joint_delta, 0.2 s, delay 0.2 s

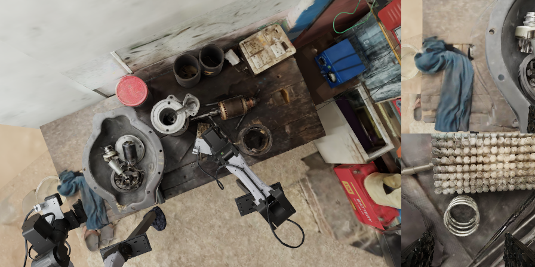R joints 20 90 57 -47 -5 -41, 279 -197 68, 13 13 -98, 87 -50 5, 52. L joints 11 75 99 -85 5 10, 268 347 323, 48 0 -88, -1 -100 -1, 93. Camera 292 -147 1404, 5 -1 -100, -35 -94 0

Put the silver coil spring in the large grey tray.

R498499494503485495501 L500500500500500500499
